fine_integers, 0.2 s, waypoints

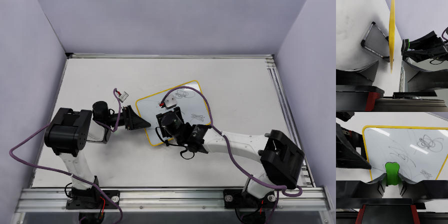R 274 13 122, 77 33 -54, 41 -91 3, 32. L 296 106 81, 26 -96 -10, -46 -21 86, 78. Camera -166 18 951, 51 -1 -86, -1 -100 0
27448,1313,12230,-25532,-5685,-14016,3180,29571,10598,8070,16913,-2246,5887,7777

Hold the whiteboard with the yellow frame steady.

28347,2255,14248,-25014,-5477,-14560,0,29588,10597,8101,16903,-2266,5912,7670
